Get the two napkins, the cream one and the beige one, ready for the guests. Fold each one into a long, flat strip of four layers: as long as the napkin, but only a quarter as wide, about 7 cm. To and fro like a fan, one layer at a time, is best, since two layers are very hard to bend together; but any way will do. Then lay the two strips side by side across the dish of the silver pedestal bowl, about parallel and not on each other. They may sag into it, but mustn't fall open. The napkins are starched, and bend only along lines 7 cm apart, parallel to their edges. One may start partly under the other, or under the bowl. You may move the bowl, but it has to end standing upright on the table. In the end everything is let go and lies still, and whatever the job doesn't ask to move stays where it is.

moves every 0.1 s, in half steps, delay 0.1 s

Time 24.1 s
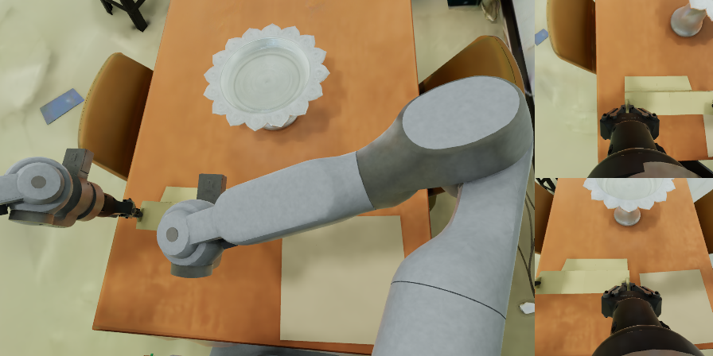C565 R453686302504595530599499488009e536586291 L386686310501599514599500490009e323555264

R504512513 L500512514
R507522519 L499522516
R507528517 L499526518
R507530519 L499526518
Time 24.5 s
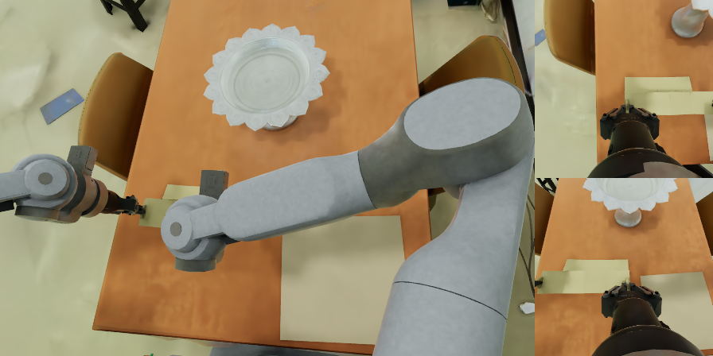C565 R453688305504595531599500488009e536587291 L386689312501599514599500490009e325555267

R507528519 L500524522
R508524523 L500520526
R509518527 L501514528
R510512533 L502510532
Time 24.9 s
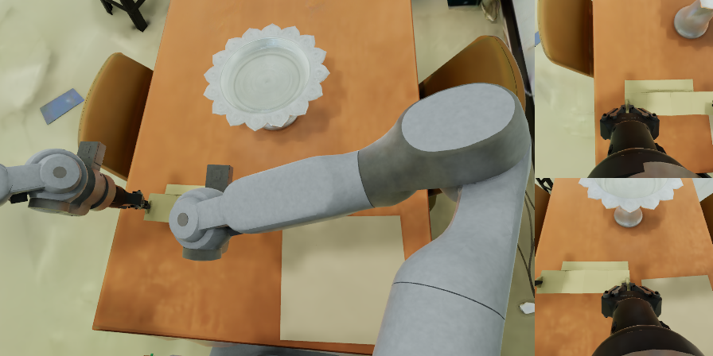C565 R454692310504595531599500488009e537589291 L387693317501599514599500490009e328556272

R509510531e507516495 L501508530
R506508525e505518495 L500506526
R505506519 L499506520
R505506517 L499504516
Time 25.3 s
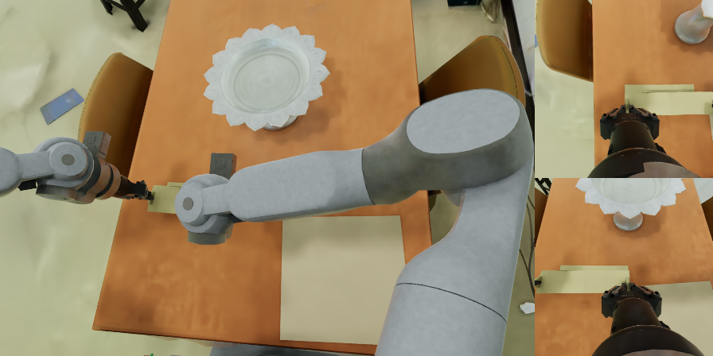C565 R455693315504595530599500488009e538590290 L388694323501599514599500490009e331556276

R505506515 L498504514
R504504513 L500504512
R504504513 L500506512
R504504513 L500504512
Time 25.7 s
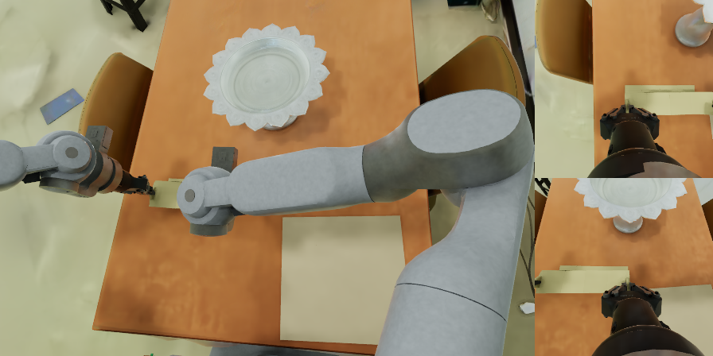C565 R455694318504595531599500488009e538591290 L388694326501599514599500490009e333556278

R504504510e504514497 L497504509
R503502506e502514498 L498504502
R502504500 L498504498
R504504497
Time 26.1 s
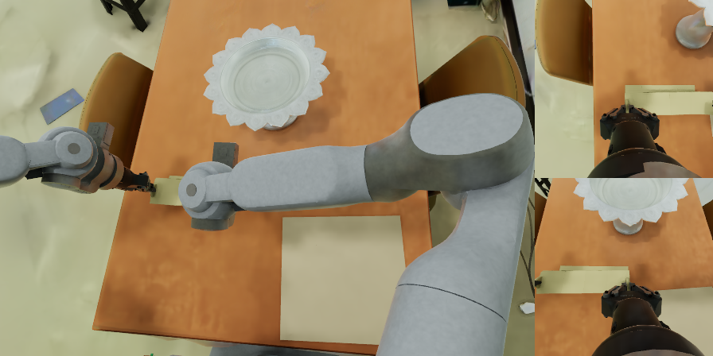C565 R455694320504595531599500488009e538592290 L388694328501599514599500490009e334556279

R504504497
R504504497
R504504497
R502504498
R502502500
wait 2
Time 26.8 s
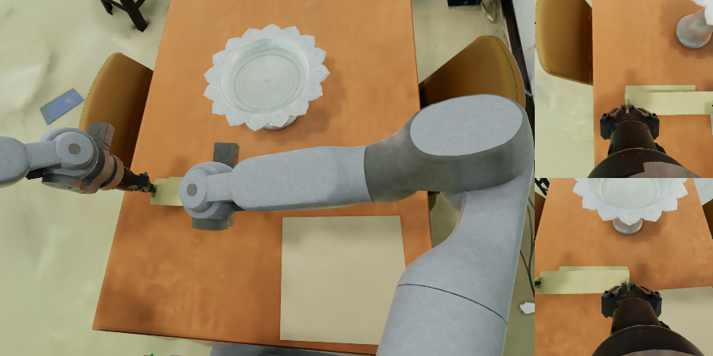C565 R455694320504595530599500488009e538592290 L388695328501599514599500490009e334557279

hold
hold
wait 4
R503508518 L501508518
R504516536 L504516536
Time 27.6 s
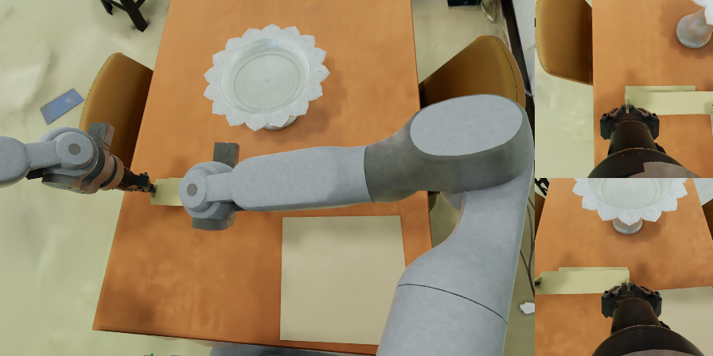C565 R456694321504595530599500488009e538592290 L388695328501599514599500490009e334557279

R506528544 L504526546
R505538540 L504534544
R505546532e493538495 L502542534
R504548524e493542493 L501544528
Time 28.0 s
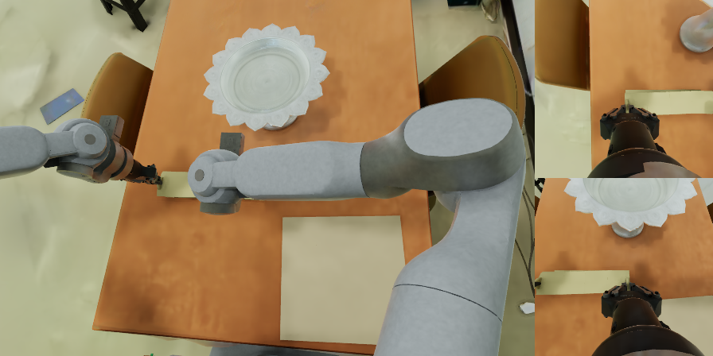C565 R457700329504595530599499488009e537595290 L389701336501599514599500490009e339560285

R500544512 L499540518
R500536510 L496534513
R501524504 L497522507
R502512502 L499510504
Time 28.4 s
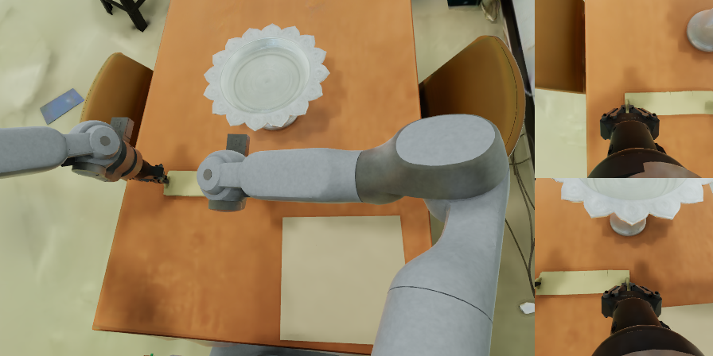C565 R457708331504595530599500488009e536600289 L390708339501599514599500490009e343565289

R500504500500500500514 L499502504500500500514
R500504500500500500512e500510498 L498500502500500500512
R500502500500500500509 L498500500500500502510
hold
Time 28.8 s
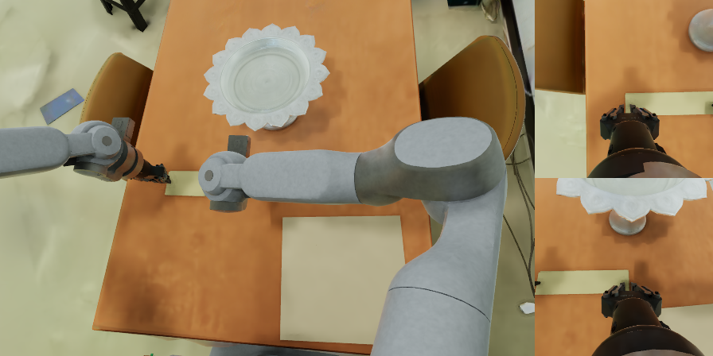C565 R457709331504595530599499488018e536601289 L389709339501599514599500490019e343565290

L504500497
L504500497
hold
R504484489502484502500 L502492500501514496500
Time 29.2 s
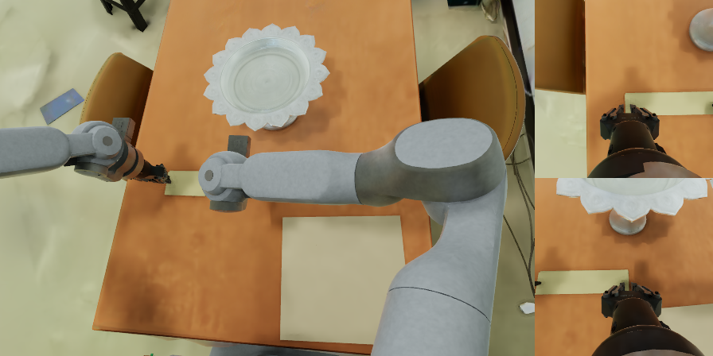C565 R457709332504595530599500487019e537601288 L389709339501599514599501490019e343565289

R510470476504468501500 L502484500505530493500
R525468455504466501500 L504476499505530493500
R528474438503468504500 L513474496505528493500
R526482441500474502500e561488467 L514478500505522495500
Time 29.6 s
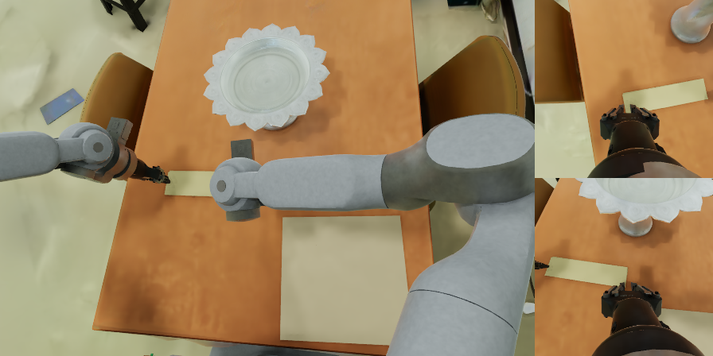C565 R460703326497594533600501507019e545597285 L390706339508598516596497471019e341563287

R526486439500476502500e559492463 L513482496503522495506e504476497
R525486433503474504500 L520482497503526493506e510472500
R528492436500476502500 L518484501503522495505
R528492436500474502500 L518488499503522495511
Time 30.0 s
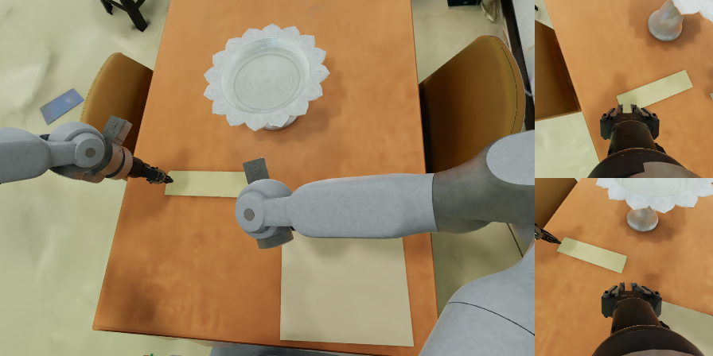C565 R465700315489594533597503525019e557594278 L394703339514598517589494455025e340559286

R530492436502472502500 L524488498505526495511
R530496438500476502500 L522488498505522495507e515480505
R528496438500476502500e552492446 L524490498503522495512e520478509
R531494434502472502500e555492440 L524492500503526495511
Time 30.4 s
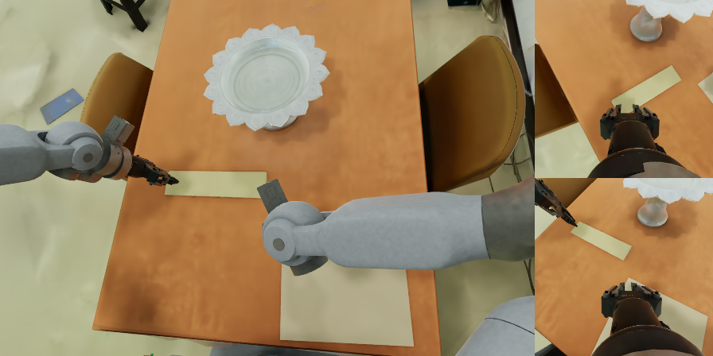C565 R471699304481593532590503543019e567590270 L399701338521596516580493440036e342557286

R527498434500476502500 L521494503503522495508
R527500434500478502500 L519496505505522495512
R529498434503474504500 L523496502505524495510
R530500436500476502500 L520496501503520495507
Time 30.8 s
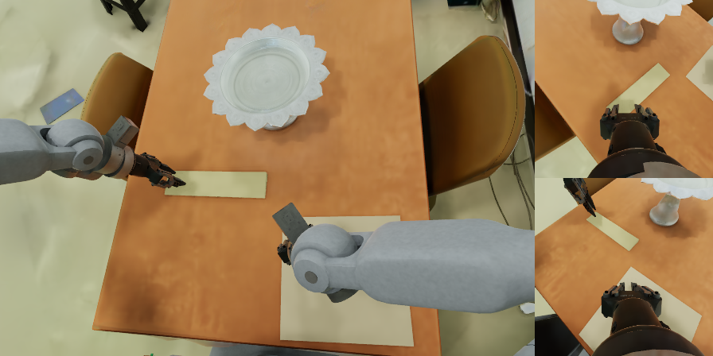C565 R476698292474592531581503559019e576587258 L404700338527595515568492427050e344555287

R530500438500478502500 L520500501505522495512
R530500436502474502500 L522502500505526495511
R530502438500478502500e524468451 L520502499503522495508
R528502438500478502500e522466450 L521502503503522495512
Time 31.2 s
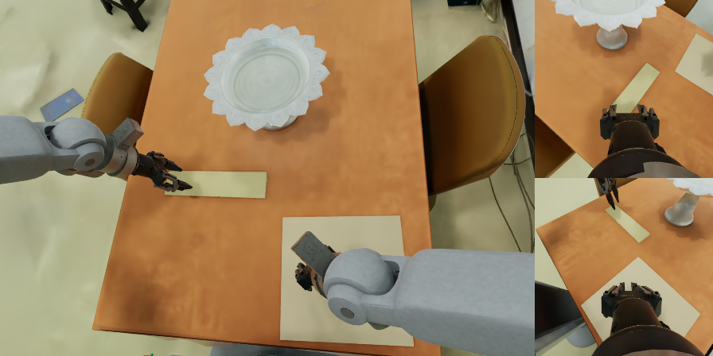C565 R482698280467591527569504573019e583583245 L409699337533593512554492416064e346555289

R532502438502472502500 L523504502505526495510
R530504440500478502500 L521504503506522497507
R531504442500480502500 L518506501504520497512
R530504436500474502500 L524506500503526495511
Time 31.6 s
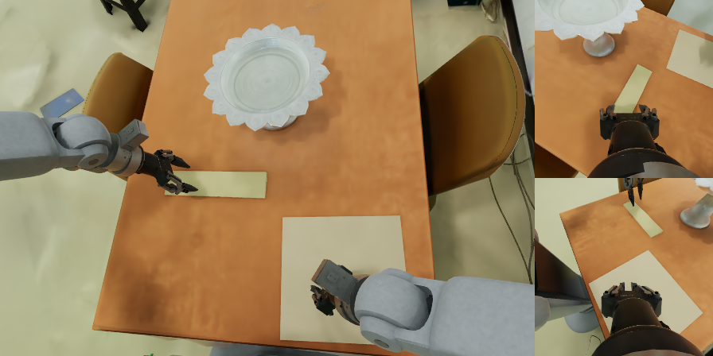C565 R488699269461590522554503584019e588578233 L414700337538592509538493408075e349556291

R527504445500478502500e513484433 L521506503503522495508
R527504447502478502500 L519508505505522495500e508516509
R530506438503474504500 L523512502505526495500e508520511
R525508445501480504500 L521510503503520495500
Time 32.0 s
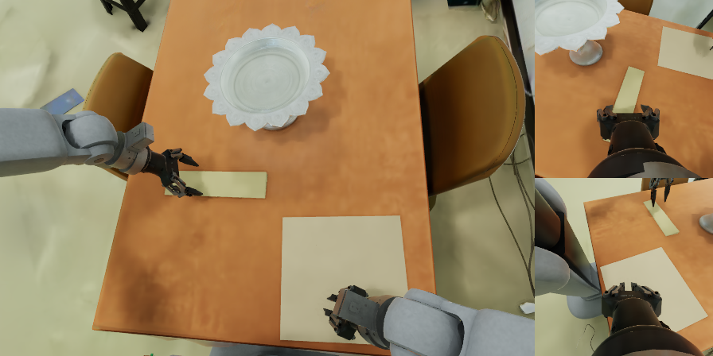C565 R493699257456589515536502593019e590577217 L418702336543590504521494402084e351559293

R525510457500484502500 L517510505505518495500
R522510462502484502500 L511512506505518495500
R519510468502488502500 L509512503504516497500
R516508475502490502500 L509508505502514498500
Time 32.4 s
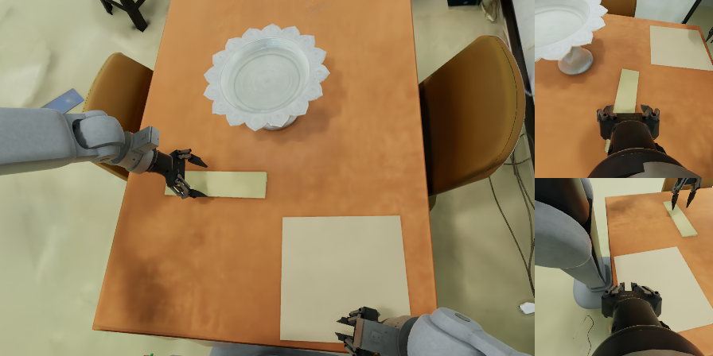C565 R498701247453588509522501598019e589584192 L422704336546589500507496400084e354562295

R512508478500492502500 L509506505502510498500
R511510482500490502500 L503508508504510497500
R510512486500488500500 L501508504504512497500
R510512488500488500500 L501506504502512498500
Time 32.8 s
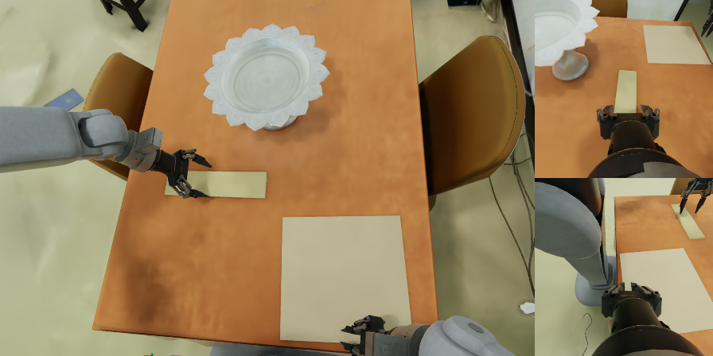C565 R500703243451587507515500599019e587585185 L423706336548588497498498400084e356564297

R508512486500488500500 L501506504502510498500
R507512485500488500500 L499506506502510500500
R505512485500488500500 L501506504502510500500
R506510487500492500500 L501504506502506500500
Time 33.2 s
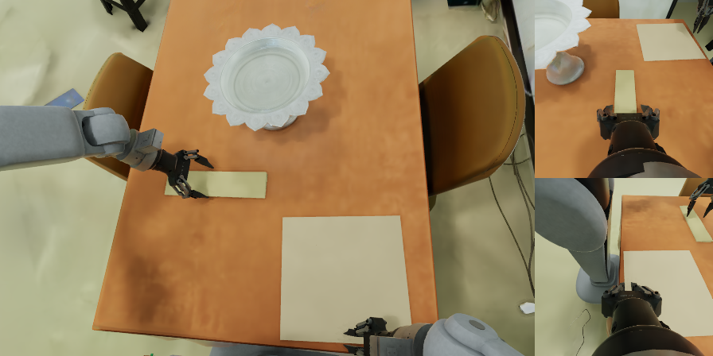C565 R501704241450587504506499600019e588584188 L423707336549587494490499400084e357566298

R503506493 Le493508497
R501502496e502494510 Le491506497
hold
hold
